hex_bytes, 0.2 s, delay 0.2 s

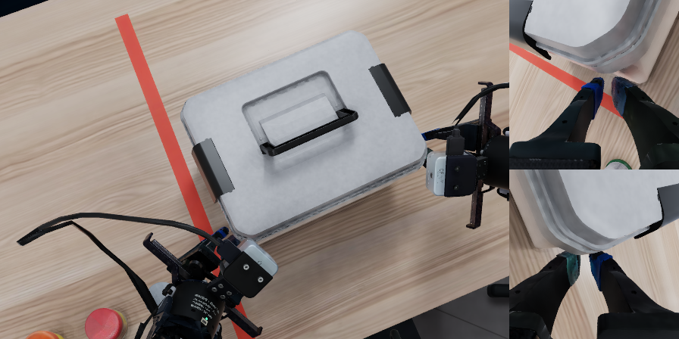R 196 729 232, -66 65 39, -2 -53 85, 8. L -32 737 121, 25 59 77, 70 44 -57, 9. Camera 817, 0 96 26, 100 0 0

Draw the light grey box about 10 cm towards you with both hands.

7F57C47D180C7FB7F7EA47ED8387D07F57EA7EBE65
